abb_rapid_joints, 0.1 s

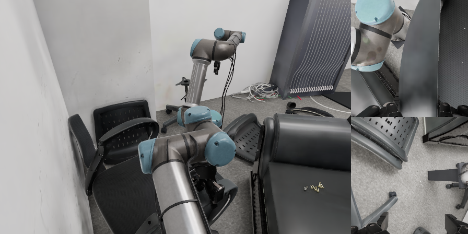R joints -10 -57 60 -61 -92 268, 25 -1040 551, 5 53 -85, 11 84 53, 88. L joints -152 -62 -108 -114 85 70, -32 191 655, -19 16 -97, 73 -64 -25, 51. Camera -29 683 1322, 17 -80 -57, -98 -21 0
T_ROB_R: MoveAbsJ [-9.6,-56.9,59.6,-60.7,-92.1,267.9], vmax, fine, tool0;
T_ROB_R: g_MoveTo 87.6;
T_ROB_L: MoveAbsJ [-151.6,-62.3,-107.9,-113.7,85.0,70.2], vmax, fine, tool0;
T_ROB_L: g_MoveTo 50.7;

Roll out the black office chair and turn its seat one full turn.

T_ROB_L: MoveAbsJ [-155.0,-63.9,-107.1,-112.0,83.3,63.2], vmax, fine, tool0;
T_ROB_L: g_MoveTo 10.6;
